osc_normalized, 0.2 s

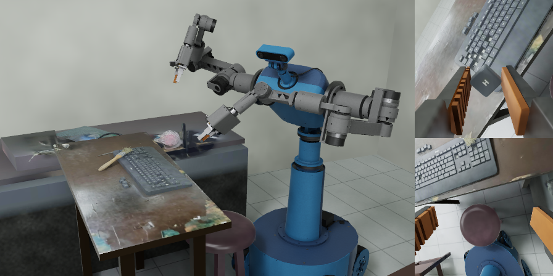R 400 -485 310, 46 1 -89, -54 -79 -29, 68. L 622 -114 176, 57 -51 -64, -82 -25 -52, 22. Base. Camera 1831 1034 784, -69 -64 -34, -68 73 0

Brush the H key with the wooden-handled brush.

[0.000, 0.000, 0.000, 0.000, 0.000, 0.000, -1.00, 0.000, 0.000, 0.000, 0.000, 0.000, 0.000, 0.48, 0.001, 0.001, 0.033]
